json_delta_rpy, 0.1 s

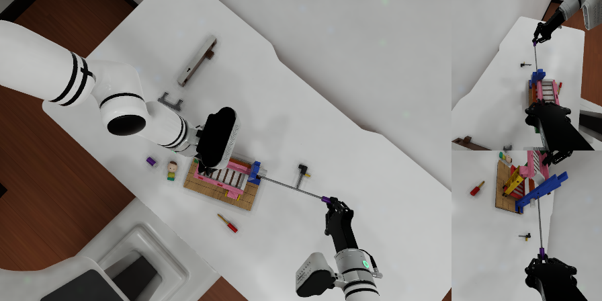R 467 -223 128, 55 46 -70, 65 28 70, 13. L 360 38 163, 16 -36 -92, -92 -40 0, 7. Camera 319 -14 843, 9 9 -99, 68 -73 0

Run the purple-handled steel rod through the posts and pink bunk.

{"right": {"grip": 0.00}, "left": {"position": {"x": 0.3, "y": 0.1, "z": -1.9}, "grip": 0.00}}
